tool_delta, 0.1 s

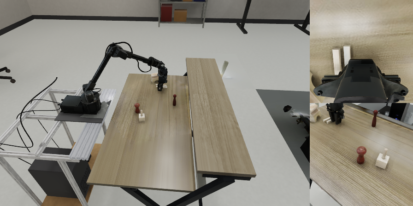R 31 657 954, 0 100 0, -15 0 -99, 18. Camera 671, 0 63 78, 100 1 0

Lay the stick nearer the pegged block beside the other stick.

R499491500500499499499
